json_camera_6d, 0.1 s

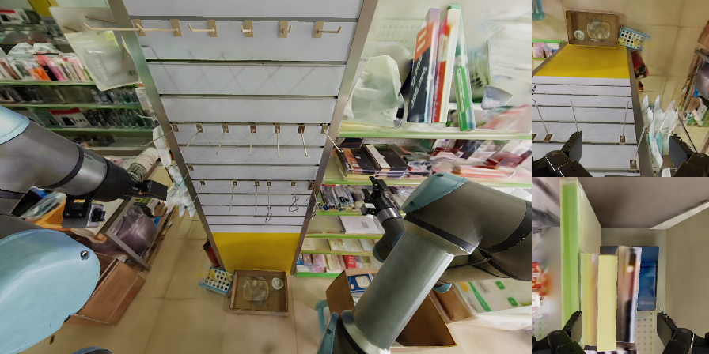R 480 31 810, 1 -67 74, 1 -74 -67, 77. L -312 52 456, -2 33 94, -100 0 -2, 88. Camera 615, 1 -74 -67
{"right": {"position": [0.480, 0.031, 0.810], "rotation": [-1.000, -0.011, 0.001, 0.008, -0.744, -0.668], "gripper": 0.077}, "left": {"position": [-0.312, 0.052, 0.456], "rotation": [0.007, 0.943, -0.334, -1.000, 0.000, -0.019], "gripper": 0.088}}

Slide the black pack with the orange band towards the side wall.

{"right": {"position": [0.481, 0.018, 0.825], "rotation": [-1.000, -0.011, 0.002, 0.007, -0.744, -0.668], "gripper": 0.078}, "left": {"position": [-0.312, 0.052, 0.456], "rotation": [0.007, 0.943, -0.334, -1.000, 0.000, -0.019], "gripper": 0.088}}
